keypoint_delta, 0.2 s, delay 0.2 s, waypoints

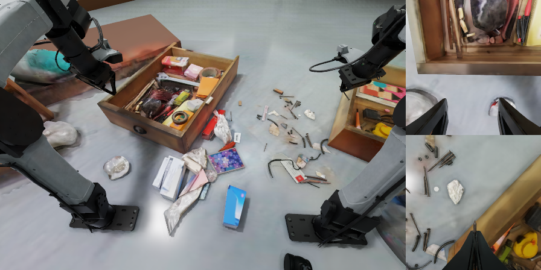R 479 384 478, 12 95 30, 97 -18 19, 3. L -330 328 446, 0 98 20, 89 9 -44, 52. Camera 557, -3 80 60, 100 4 0

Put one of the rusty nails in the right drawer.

R570499523504501495496503493 L501500500499500499499500499
